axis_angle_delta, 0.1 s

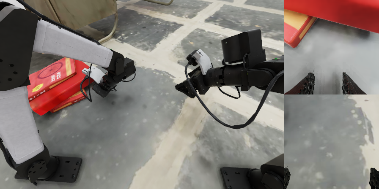R 304 -131 127, 47 58 -67, 76 -65 -2, 93. L 329 247 26, 24 62 -75, 93 -37 -1, 35. Camera -17 7 462, 60 6 -80, 6 -100 -3

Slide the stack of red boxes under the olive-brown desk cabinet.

right position: 0.0 0.0 0.0; gripper: 9.4
left position: -0.2 0.1 -0.1; rotation: -0.39 0.92 0.07 0.1; gripper: 3.6
